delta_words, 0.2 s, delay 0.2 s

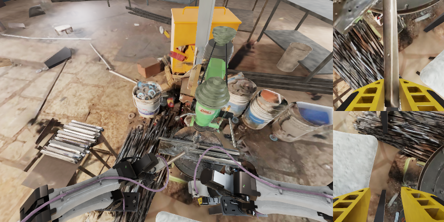R 159 723 96, -43 90 -2, -2 2 100, 41. L -60 755 195, 36 90 26, 57 1 -82, 18. Camera 870, 1 78 62, 100 -1 0

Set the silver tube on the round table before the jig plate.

R left 13 up 8 away 1 tipleft 3 open 1 L right 22 up 6 near 86 cw 27 tipright 3 close 18
